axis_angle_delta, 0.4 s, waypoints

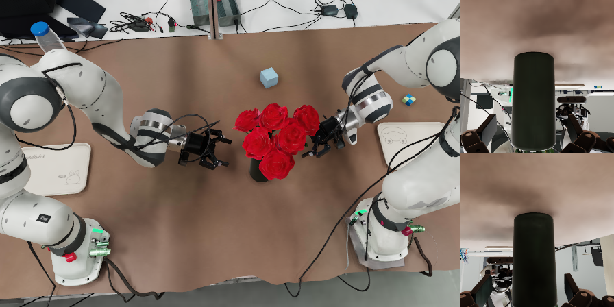R 259 -260 122, -28 90 -34, -95 -30 0, 88. L 248 -13 124, -19 -92 -34, 98 -20 0, 88. Camera -224 12 1085, 44 -2 -90, -7 -100 -1

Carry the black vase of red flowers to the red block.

right position: -0.1 0.0 0.2; rotation: 0.12 0.94 0.32 0.1; gripper: 8.9
left position: -0.1 -0.1 -0.1; rotation: 0.32 0.32 -0.89 0.2; gripper: 8.9
